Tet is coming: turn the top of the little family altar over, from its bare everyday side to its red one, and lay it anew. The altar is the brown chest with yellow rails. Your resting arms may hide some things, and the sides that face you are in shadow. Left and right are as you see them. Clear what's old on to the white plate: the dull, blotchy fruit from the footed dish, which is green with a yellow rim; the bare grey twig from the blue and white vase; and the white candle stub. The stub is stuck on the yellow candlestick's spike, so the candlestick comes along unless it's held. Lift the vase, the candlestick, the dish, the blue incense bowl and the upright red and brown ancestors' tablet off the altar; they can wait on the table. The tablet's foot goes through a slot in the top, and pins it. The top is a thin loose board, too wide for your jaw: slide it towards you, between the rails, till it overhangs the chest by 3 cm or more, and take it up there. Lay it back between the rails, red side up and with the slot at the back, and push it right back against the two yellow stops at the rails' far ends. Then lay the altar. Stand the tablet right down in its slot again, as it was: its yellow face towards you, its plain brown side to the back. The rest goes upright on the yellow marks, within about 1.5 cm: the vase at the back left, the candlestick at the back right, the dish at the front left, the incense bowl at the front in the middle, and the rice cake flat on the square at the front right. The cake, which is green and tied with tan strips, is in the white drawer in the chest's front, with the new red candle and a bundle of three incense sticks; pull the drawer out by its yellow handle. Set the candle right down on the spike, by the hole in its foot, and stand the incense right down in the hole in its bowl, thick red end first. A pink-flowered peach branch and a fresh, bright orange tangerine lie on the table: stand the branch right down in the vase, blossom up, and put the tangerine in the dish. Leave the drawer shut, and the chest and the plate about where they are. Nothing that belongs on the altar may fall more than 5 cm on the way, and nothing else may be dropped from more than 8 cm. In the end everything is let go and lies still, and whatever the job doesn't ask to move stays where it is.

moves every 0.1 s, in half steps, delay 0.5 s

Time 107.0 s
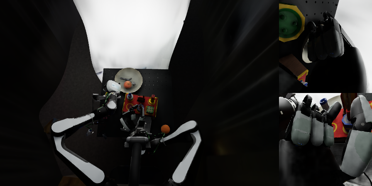C569 R501758323548527583587500450020 L452788356504600499516500599086

R493568403428480517492 L500498500500500500460
R490568402429484514495 L501494502502500499460
R496578426444492508492 L492474497502502499460
R503584453461496502495 L480458492500504500460
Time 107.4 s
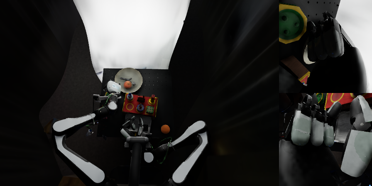C569 R498765307524565572595500469017 L452789356504600500516499599075

R507558501482498500500 L483434484503526496490
R507526537498500501500 L488420477505548493490
R509500567507500501500 L495412469506562495490
R518494583506504499500 L494410467507564496490
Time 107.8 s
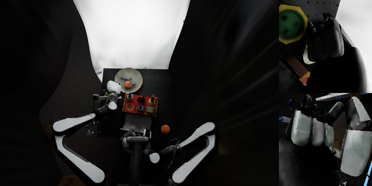C569 R495780287506595532598500481004 L452789356504600500516500599065

R522494592506504499500 L502416465510566497490
R520494593506504499500 L510424466513566498490
R520494588 L521440462511566499490
R518496583502502499500 L530450462509568500490
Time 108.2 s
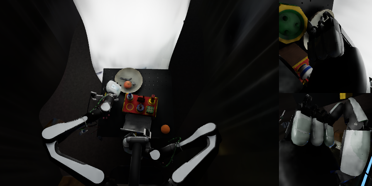C569 R495789286503598519599500483000 L454779352506600499540498592065

R512496563 L543466460507570501490
R508496547502498499500 L551476463507572501490
R503496528 L561488462504574503490
R502496521500498500500 L569496463502576504490
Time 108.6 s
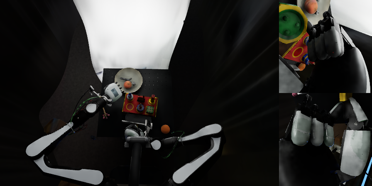C569 R498790299503598520598500482000 L458765346506600503578494562065

R499496507501498502500 L573500467502576504490
R496494502501498502500 L575506471502576504490
R490482480 L569514485498570505490
R482470460504498503500 L565522496495564507490
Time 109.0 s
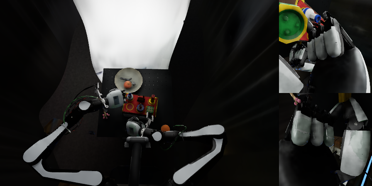C569 R499790309504598520598500483000 L467759338506600505598493518065

R498448465501502502514 L556526505495554507490
R522432482504504498508 L551526508492548506490
R578446503501502493519 L535528498492536506490
R623470512500498487518 L522530491494526505490
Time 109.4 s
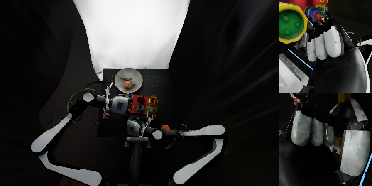C569 R499790310504598519599500484000 L477759331504600503595497469065

R648492508495496485532 L513528491496516502490
R656500506494498488527 L507524496498508501490
R654518498489498492540 L503514501
R653534492487502496532 L503504501
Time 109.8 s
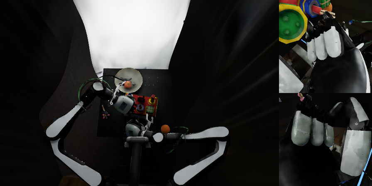C569 R500781304504597522599499487003 L485764332500600500579500439065

R638540488485506501540
R616536486489502505531
R567516491494500510529
R529502494496500511520
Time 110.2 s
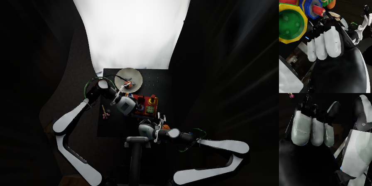C569 R521779303508597521600492497028 L487768331498600498573500432065

R504494500502500508514
R500496500500500504509
R501500497498502501506
R501500502500502500505
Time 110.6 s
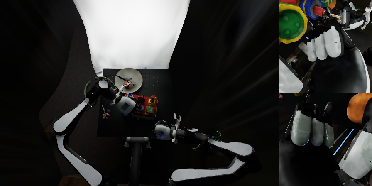C569 R540784303505598517600495498059 L487769331498600498573500432065

R500500500500500500505
R499500498500500500505
hold
R502500508495500503500 L500500500500500500525
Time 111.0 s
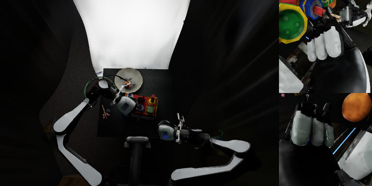C569 R543784302500599515600500498074 L487769331498600498573500432065

R502498517490500503500 L500500500500500500525
R502502513483500502500 L500496500501500497521
R497510499474498502500 L500492500501500497512
R498522487476496501500 L491466496502498499508
